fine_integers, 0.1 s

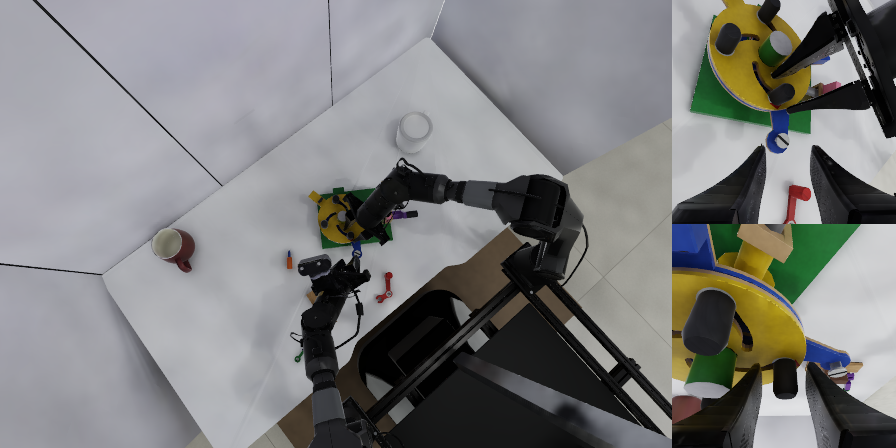R 338 3 111, 0 50 -87, -100 0 0, 31. L 285 64 143, 31 -66 -69, -39 -75 54, 32. Camera 240 140 1022, 15 -12 -98, -63 -78 0
33780,349,11091,-19266,19269,5082,3137,28468,6438,14264,23780,-3514,5670,3194

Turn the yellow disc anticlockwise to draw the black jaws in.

34162,-1323,14306,-19151,19145,4968,3184,31333,4984,16142,23485,-3890,6243,0
